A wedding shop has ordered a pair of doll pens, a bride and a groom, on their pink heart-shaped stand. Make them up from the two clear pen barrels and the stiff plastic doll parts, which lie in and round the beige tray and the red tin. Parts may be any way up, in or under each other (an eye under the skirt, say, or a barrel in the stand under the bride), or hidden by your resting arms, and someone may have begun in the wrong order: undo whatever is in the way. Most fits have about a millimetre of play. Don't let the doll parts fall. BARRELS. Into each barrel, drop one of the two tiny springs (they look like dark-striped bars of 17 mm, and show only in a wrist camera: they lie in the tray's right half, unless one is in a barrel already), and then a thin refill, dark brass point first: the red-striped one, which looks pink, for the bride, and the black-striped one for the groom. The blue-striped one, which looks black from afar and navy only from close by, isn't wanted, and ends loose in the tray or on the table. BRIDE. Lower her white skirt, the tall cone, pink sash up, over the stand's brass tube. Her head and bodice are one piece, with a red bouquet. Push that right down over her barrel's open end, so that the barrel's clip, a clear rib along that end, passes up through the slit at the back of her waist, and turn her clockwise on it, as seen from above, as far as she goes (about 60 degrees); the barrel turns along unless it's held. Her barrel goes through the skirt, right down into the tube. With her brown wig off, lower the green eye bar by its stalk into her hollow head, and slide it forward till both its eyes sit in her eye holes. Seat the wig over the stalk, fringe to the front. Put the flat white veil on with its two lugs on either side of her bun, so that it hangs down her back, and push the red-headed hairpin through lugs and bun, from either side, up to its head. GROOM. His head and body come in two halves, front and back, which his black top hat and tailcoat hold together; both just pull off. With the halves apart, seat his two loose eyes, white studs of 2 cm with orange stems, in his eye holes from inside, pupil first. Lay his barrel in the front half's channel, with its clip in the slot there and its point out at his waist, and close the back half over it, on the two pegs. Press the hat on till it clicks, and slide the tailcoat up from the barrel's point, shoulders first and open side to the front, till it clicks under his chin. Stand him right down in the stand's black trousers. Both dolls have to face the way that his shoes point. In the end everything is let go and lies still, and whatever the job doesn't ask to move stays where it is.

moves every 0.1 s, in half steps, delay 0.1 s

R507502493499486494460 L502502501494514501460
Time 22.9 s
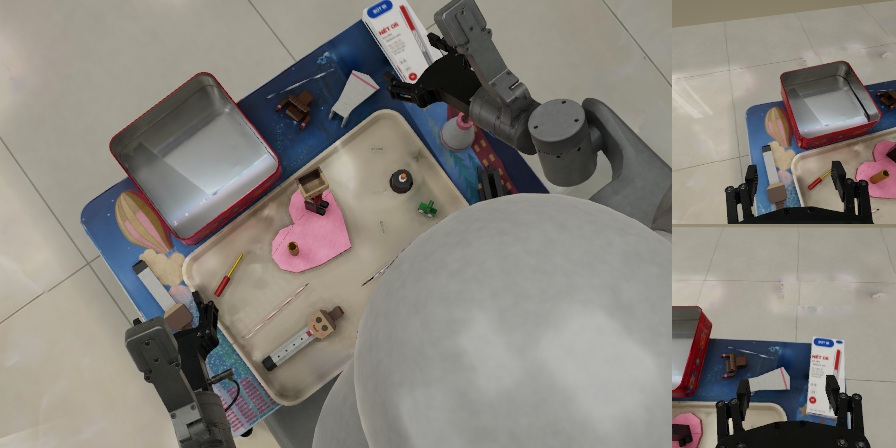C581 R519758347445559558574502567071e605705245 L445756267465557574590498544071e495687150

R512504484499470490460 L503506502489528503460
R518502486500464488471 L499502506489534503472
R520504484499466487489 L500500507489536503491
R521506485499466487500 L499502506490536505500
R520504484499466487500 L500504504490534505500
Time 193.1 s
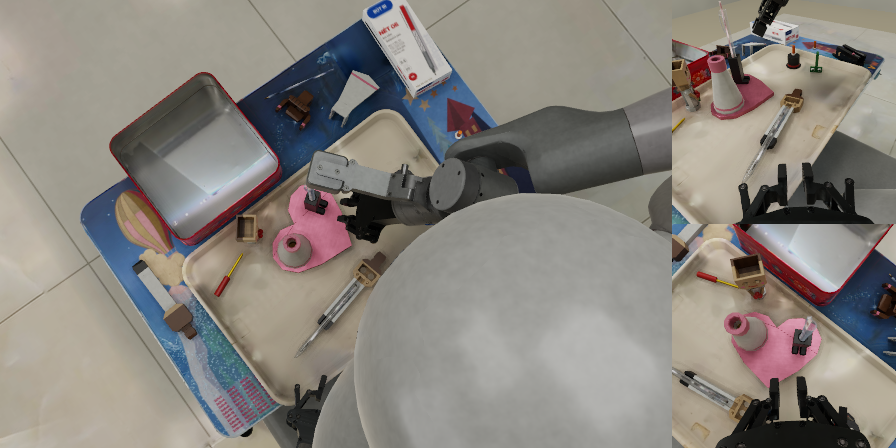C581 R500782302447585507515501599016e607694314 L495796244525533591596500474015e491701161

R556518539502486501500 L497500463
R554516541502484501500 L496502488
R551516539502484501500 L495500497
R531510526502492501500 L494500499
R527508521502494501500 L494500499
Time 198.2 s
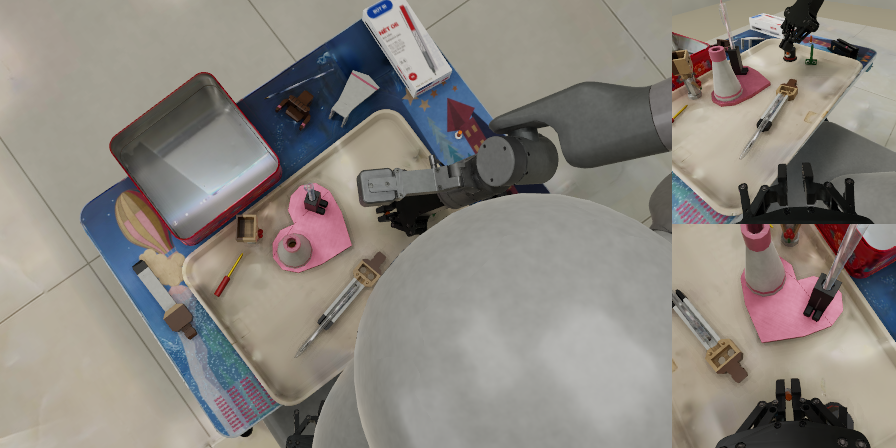C581 R512797300444582489479499598005e610690317 L494796237524534591597500474015e489699158

R479506461500492500500
R484506469500494500500
R486508470500494500500e492520486
R486506470499494502500e492518486
R489506476499496502500
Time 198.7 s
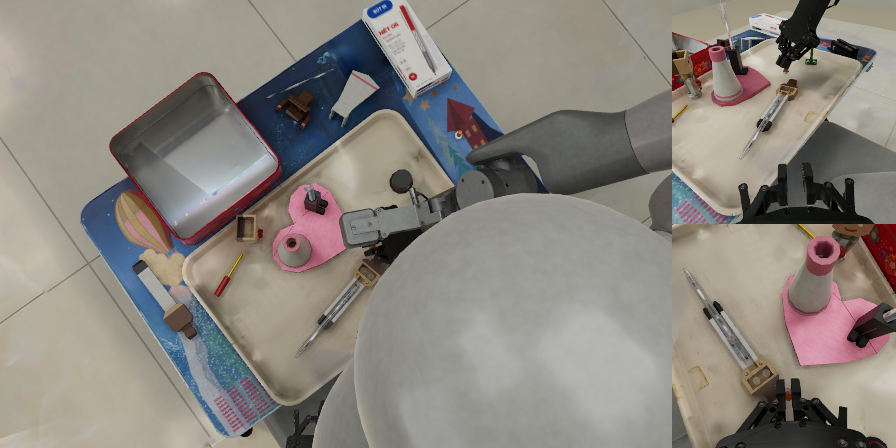C581 R507799289445582485472499596005e606695315 L494796237524534591597500474015e489699158

R489504484
R491502485500496500500
R494502487
R493502489
R490502489500498500500
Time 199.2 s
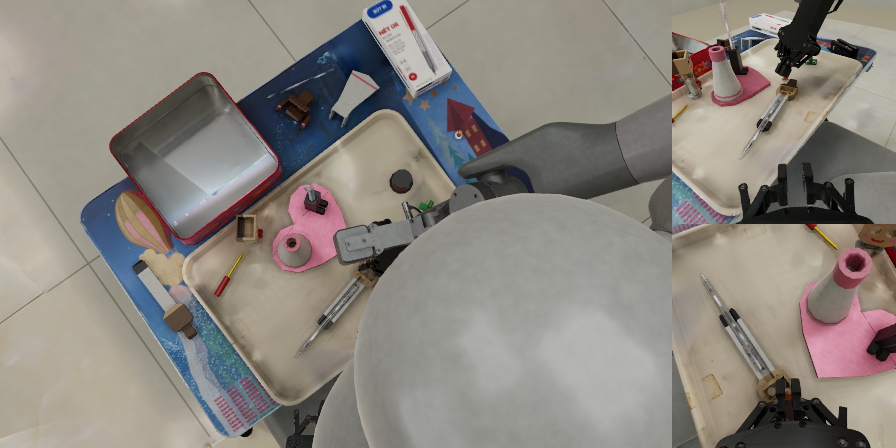C581 R505800285445582483469499595005e604697313 L494796237524534591597500474015e489699158

R491504487
R494502494
hold
hold
hold
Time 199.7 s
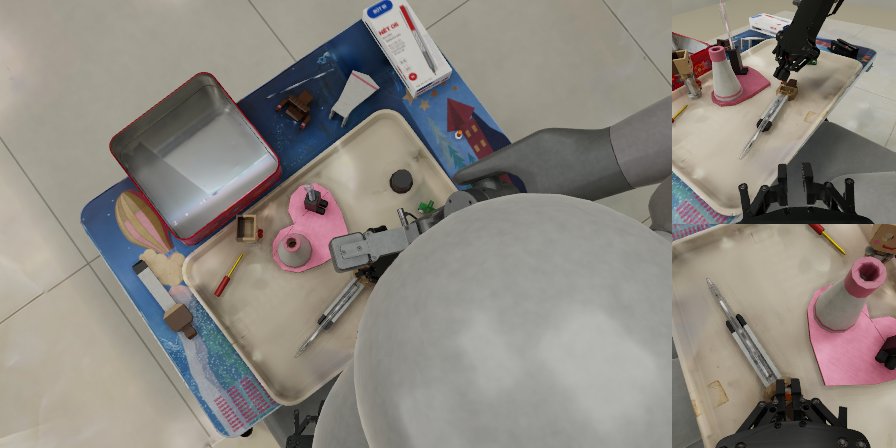C581 R504801283446582482468500595005e603698313 L494796237524534591597500474015e489699158

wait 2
R500508500
R500514500
R501512498
R502508497
R500504496
R500502496
